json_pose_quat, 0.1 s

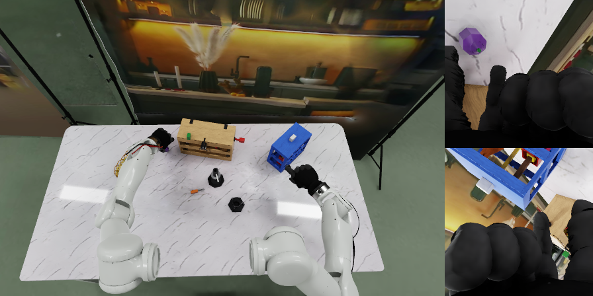R 393 -378 177, 34 43 -83, -84 -26 -48, 34, tips -5 -123 194, 0 -178 195, 10 -130 121, 20 -128 110, 29 -125 98. L 629 229 59, 6 16 -99, 94 -34 0, 42, tips -50 129 184, -46 191 185, -16 137 116, -2 136 108, 9 134 100. Camera -108 -41 1298, 50 -2 -87, -4 -100 0
{"right": {"position": [0.393, -0.378, 0.177], "rotation": [0.287, -0.792, 0.539, -0.021], "gripper": 0.034, "thumb": [-0.005, -0.123, 0.194], "index": [0.000, -0.178, 0.195], "middle": [0.010, -0.130, 0.121], "ring": [0.020, -0.128, 0.110], "little": [0.029, -0.125, 0.098]}, "left": {"position": [0.629, 0.229, 0.059], "rotation": [0.050, -0.817, -0.570, -0.071], "gripper": 0.042, "thumb": [-0.050, 0.129, 0.184], "index": [-0.046, 0.191, 0.185], "middle": [-0.016, 0.137, 0.116], "ring": [-0.002, 0.136, 0.108], "little": [0.009, 0.134, 0.100]}}

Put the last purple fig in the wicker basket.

{"right": {"gripper": 0.037, "thumb": [-0.004, -0.123, 0.194]}, "left": {"position": [0.632, 0.229, 0.050], "rotation": [0.049, -0.800, -0.594, -0.074], "gripper": 0.045, "index": [-0.045, 0.190, 0.185]}}
